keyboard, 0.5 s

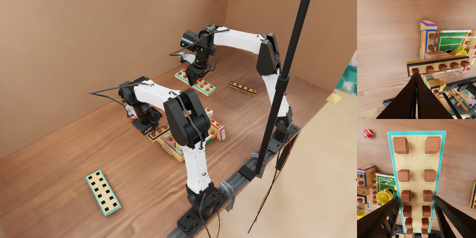R 78 712 973, -16 98 9, 63 3 78, 63. L -103 758 697, 17 97 15, 73 -23 65, 2. Camera 912, 0 70 71, 100 0 0

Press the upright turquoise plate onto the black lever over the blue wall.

R> a53 r15 s111 k2 e3 j1 x13 L> x1
